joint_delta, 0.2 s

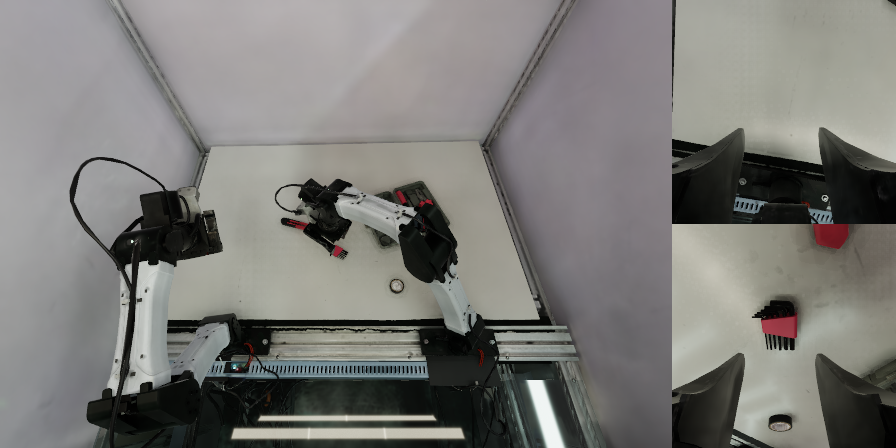R joints 50 127 106 -61 -2 -8, 281 27 56, 9 14 -99, 84 -54 0, 58. L joints 11 53 62 -66 -2 -1, 196 345 208, 55 12 -82, 21 -98 0, 60. Camera -120 2 851, 51 2 -86, 0 -100 -3

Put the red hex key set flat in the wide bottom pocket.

R499525459562501509499 L500500500500500500501
